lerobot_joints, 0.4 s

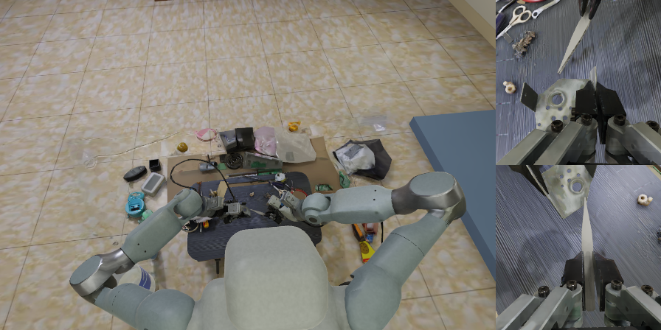R joints 48 42 -111 121 90 -14 9, 422 -59 94, 34 51 -79, 84 -53 2, 9. L joints 17 -36 31 -107 -19 24 51, 424 28 96, 11 -66 -74, -98 6 -20, 2. Camera -86 37 1217, 56 -3 -83, -9 -100 -3
{"right_j1.pos": 48.3, "right_j2.pos": 41.6, "right_j3.pos": -111.3, "right_j4.pos": 120.6, "right_j5.pos": 90.4, "right_j6.pos": -14.2, "right_j7.pos": 9.0, "right_grip.pos": 9, "left_j1.pos": 16.7, "left_j2.pos": -36.0, "left_j3.pos": 30.6, "left_j4.pos": -107.1, "left_j5.pos": -19.4, "left_j6.pos": 24.5, "left_j7.pos": 50.9, "left_grip.pos": 2}

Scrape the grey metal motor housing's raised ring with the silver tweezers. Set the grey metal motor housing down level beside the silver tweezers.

{"right_j1.pos": 40.4, "right_j2.pos": 33.7, "right_j3.pos": -115.4, "right_j4.pos": 116.7, "right_j5.pos": 76.6, "right_j6.pos": -1.8, "right_j7.pos": 4.3, "right_grip.pos": 0, "left_j1.pos": 20.0, "left_j2.pos": -37.2, "left_j3.pos": 30.2, "left_j4.pos": -100.3, "left_j5.pos": -23.8, "left_j6.pos": 18.0, "left_j7.pos": 51.8, "left_grip.pos": 0}
